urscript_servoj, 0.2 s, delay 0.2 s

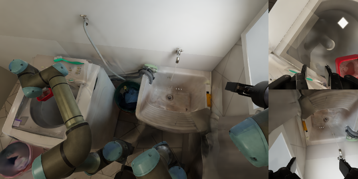R joints 47 -104 51 -58 -71 -39, 387 -264 1038, 46 3 -89, -1 100 3, 87. L joints 140 -85 82 -96 -90 6, 259 731 704, 8 12 -99, -71 71 3, 39. Camera 98 -8 1525, 34 22 -92, 33 -94 -10
servoj([0.8249, -1.8077, 0.8857, -1.0093, -1.2337, -0.6730]) # right
rq_move(2) # right
servoj([2.4473, -1.4809, 1.4328, -1.6725, -1.5695, 0.1073]) # left
rq_move(141) # left

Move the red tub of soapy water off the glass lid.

rq_move(0) # right
servoj([2.5508, -1.2567, 1.1373, -1.5337, -1.5168, 0.0629]) # left
rq_move(140) # left
